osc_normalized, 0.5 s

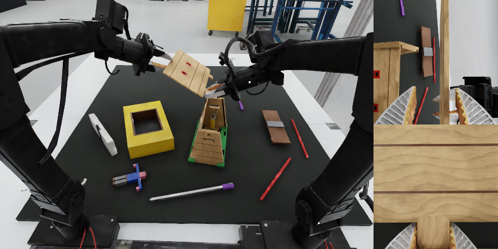R 326 -52 238, 15 86 -49, 98 -17 -1, 19. L 378 77 308, 41 -80 -44, -6 -50 86, 28. Camera -208 -4 563, 76 3 -65, 4 -100 0

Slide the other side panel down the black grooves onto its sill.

[0.000, 0.000, 0.000, 0.000, 0.000, 0.000, 1.00, 0.035, -0.077, -0.043, 0.005, 0.015, 0.000, 0.38]
